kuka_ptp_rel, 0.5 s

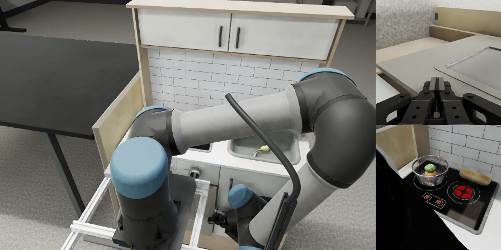R joints -261 -17 126 -155 -72 96, 236 -146 -295, 20 71 -68, 0 69 72, 1. Camera -345 -182 632, 77 17 -62, 22 -98 0

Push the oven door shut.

PTP_REL {A1 0.37, A2 0.00, A3 0.12, A4 -0.55, A5 0.60, A6 0.53}
GRIP(0.0)
